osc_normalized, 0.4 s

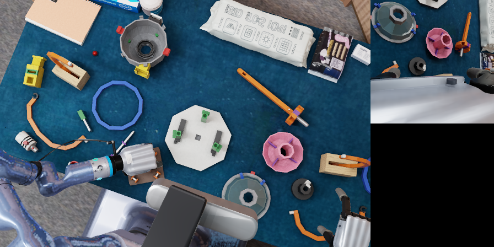R 308 -385 234, 39 51 -76, 89 2 46, 99, tips -22 47 137, -29 165 135, -29 84 76, -47 87 73, -63 88 64. L 256 130 30, -22 -13 -97, 51 -86 0, 51, tips 33 72 136, 38 142 134, 36 85 76, 53 87 71, 71 91 66. Camera 214 -22 1363, 16 6 -99, 35 -94 0

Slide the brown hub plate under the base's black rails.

[0.000, 0.000, 0.000, 0.000, 0.000, 0.000, -1.00, 0.000, 0.000, 0.000, 0.000, 0.000, 0.000, 0.000, 0.000, 0.000, 0.000, 0.000, 0.000, 0.000, 0.000, 0.000, 0.000, -0.001, 0.001, 0.000, 0.000, 0.000, 0.87, -0.004, 0.062, -0.016, -0.003, -0.063, -0.012, 0.000, 0.000, 0.000, 0.000, 0.000, 0.000, 0.000, 0.000, 0.000]
